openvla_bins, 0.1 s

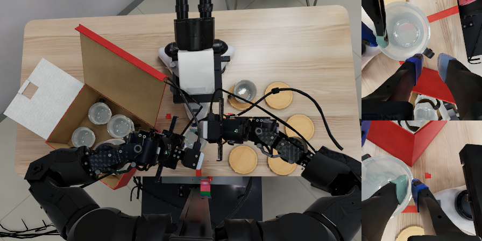R 36 21 752, -81 -2 59, 2 -100 0, 6. L -3 80 724, 38 13 92, -30 96 -1, 18. Camera 926, -7 -14 -99

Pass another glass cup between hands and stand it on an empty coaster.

140 127 132 128 131 140 0 120 125 129 127 128 118 47
